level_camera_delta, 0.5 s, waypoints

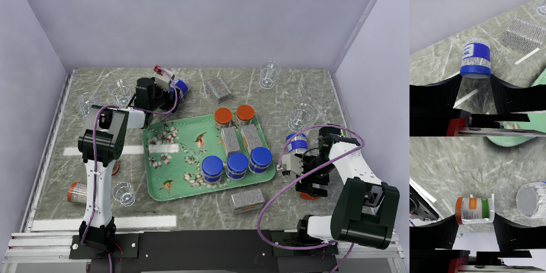R 372 919 370, -17 98 0, 13 2 99, 77. L -116 925 742, 48 36 80, 86 0 -51, 70. Camera 962, 2 86 51, 100 -2 0

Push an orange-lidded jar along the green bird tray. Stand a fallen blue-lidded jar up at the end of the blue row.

R499503500501500500459 L501502501499500499459
